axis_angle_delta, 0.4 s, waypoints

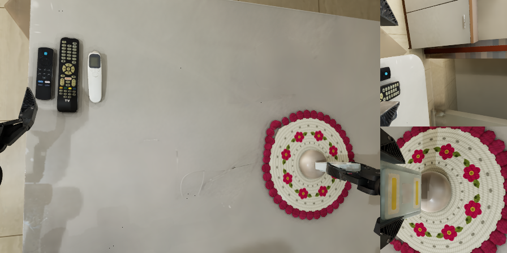R 365 -667 122, 25 0 -97, 0 100 0, 81. L 588 223 176, 95 -14 -29, -15 -99 0, 108. Camera 445 3 853, 6 -27 -96, -2 -96 27

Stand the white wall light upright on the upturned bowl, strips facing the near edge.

right position: 0.0 -0.2 -0.5; rotation: 0.18 0.76 0.62 0.3; gripper: 7.1
